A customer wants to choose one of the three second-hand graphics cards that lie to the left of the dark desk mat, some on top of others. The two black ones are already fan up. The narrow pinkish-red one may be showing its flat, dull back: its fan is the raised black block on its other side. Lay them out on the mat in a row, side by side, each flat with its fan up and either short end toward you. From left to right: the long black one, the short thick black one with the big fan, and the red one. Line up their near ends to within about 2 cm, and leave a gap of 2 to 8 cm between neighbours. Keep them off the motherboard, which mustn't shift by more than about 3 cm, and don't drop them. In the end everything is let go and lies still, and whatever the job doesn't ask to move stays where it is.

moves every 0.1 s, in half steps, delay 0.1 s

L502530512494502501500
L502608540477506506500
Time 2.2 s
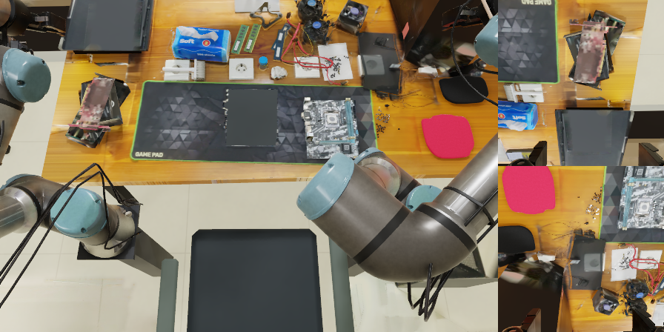C568 R620678406497588547400497499088 L381677401500588548400500500087

L500718565455510509500
L499706559457510509500
L488790553440514508500
L487728531454510505500
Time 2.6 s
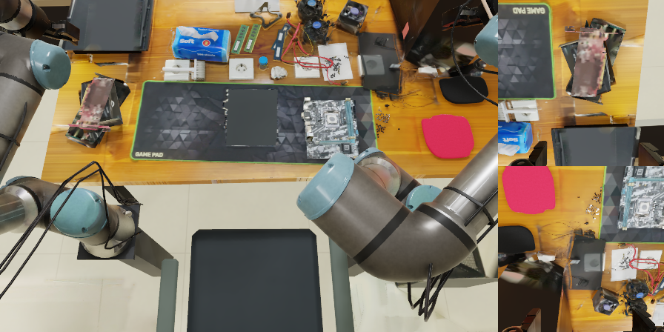C568 R620678406497588547400497499088 L381695407498593536400497504087

L477784508443512501500
L479716497457508499500
L474740476453510498500
L476706467459508497500
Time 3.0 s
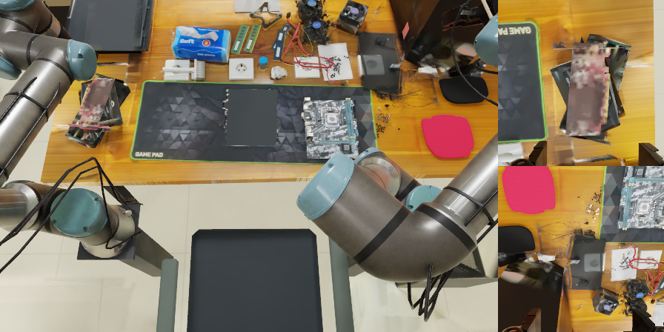C568 R620678406497588547400497499088 L379725410498599516400497509087

L481656471469506497500
L488602478479504497500
L492558485488502498500
L497528492494500499500
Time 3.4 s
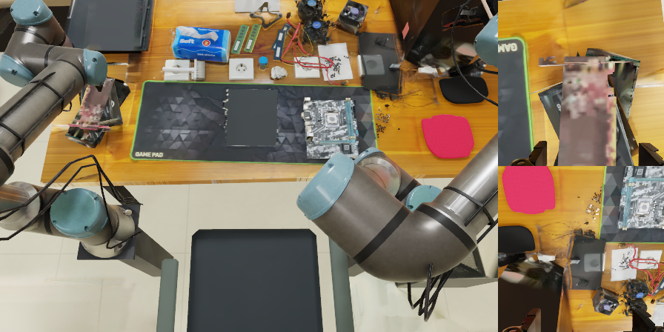C568 R620678406497588547400497499088 L376745407500600502401499512087

L497514496
L500508498
L500504498
hold
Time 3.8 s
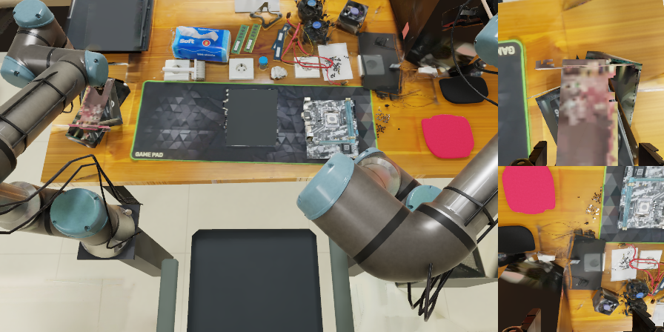C568 R620678406497588547400497499088 L376748406500600500401500512087

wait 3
L500500500
L500502498
L499510494
L498516490
L497522484
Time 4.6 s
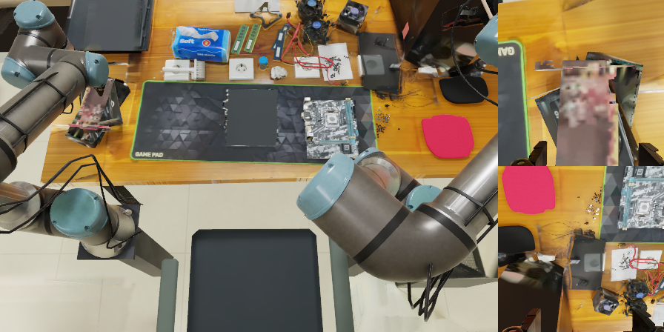C568 R620678406497588547400497499088 L376749405500600500401500512087

L497528480
L496530478
L496532478
L496534478
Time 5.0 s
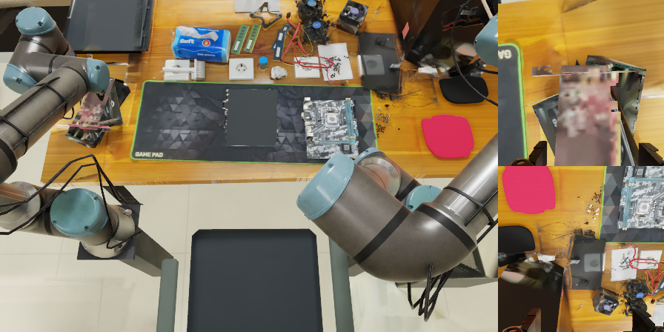C568 R620678406497588547400497499088 L376752403500600500401500512087

L497534480
L497534484
L498534488
L499534492
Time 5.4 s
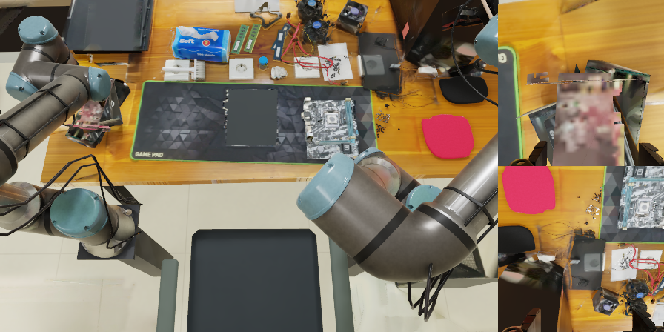C568 R620678406497588547400497499088 L375756401500600500401500512087

L499534494
L499530496
L500528498
L500522498
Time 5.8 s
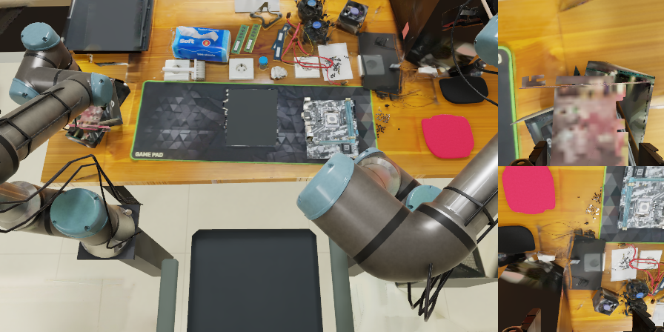C568 R620678406497588547400497499088 L375760400500600500401500512087

L500518500
L500514500500502500460
L500510500500502500460
L500506500500502500460
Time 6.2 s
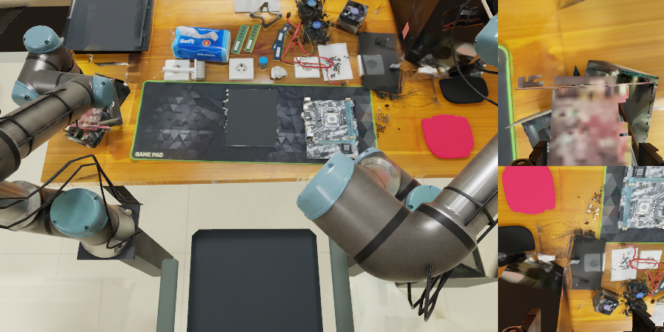C568 R620678406497588547400497499088 L375762400500600500401500512087

L500504500
L500498498500500500460
L500496498498500500460
L500494498498500500460
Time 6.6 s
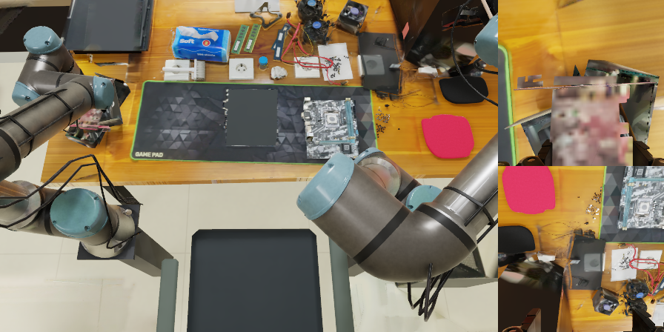C568 R620678406497588547400497499088 L375762400500600500401500512076

L500490498
L500482498
L500472502
L500464502
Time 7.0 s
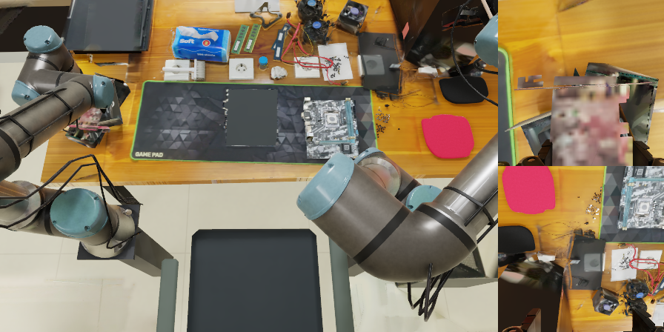C568 R620678406497588547400497499088 L375762399500600499401500512076

L501458504
L500454502
L501452504
L500454502
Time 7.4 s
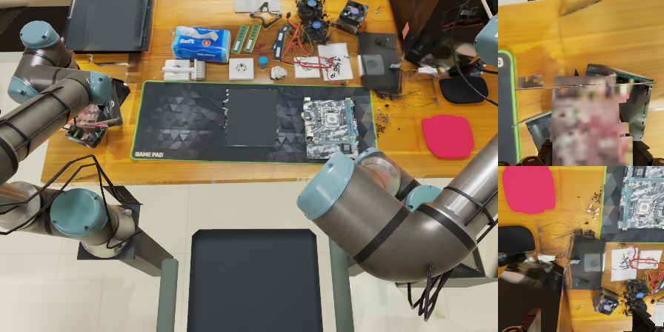C568 R620678406497588547400497499088 L375758399500600499401500512076

L500456502
L500464502
L500470502
L501478504
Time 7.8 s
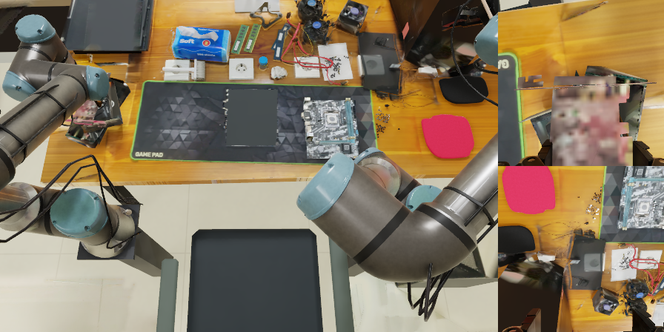C568 R620678406497588547400497499088 L375753399500600499401500512076

L501484504
L501490504
L500492502
L500494502
